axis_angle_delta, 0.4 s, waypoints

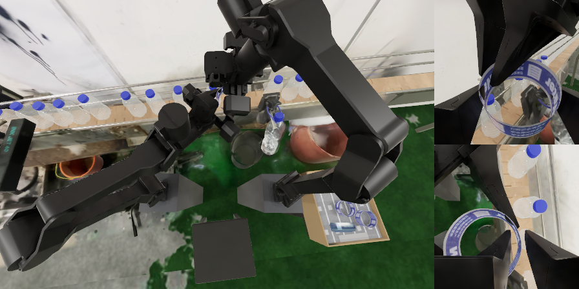R 274 -17 259, 27 32 -91, 96 0 28, 14. L 247 -21 241, 72 -69 -11, -70 -71 -7, 62. Camera -17 1 635, 31 2 -95, 1 -100 -2

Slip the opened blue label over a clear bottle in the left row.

right position: -0.2 -0.1 0.5; rotation: 0.63 -0.12 0.77 0.2; gripper: 1.4
left position: 0.0 0.0 0.0; gripper: 6.0
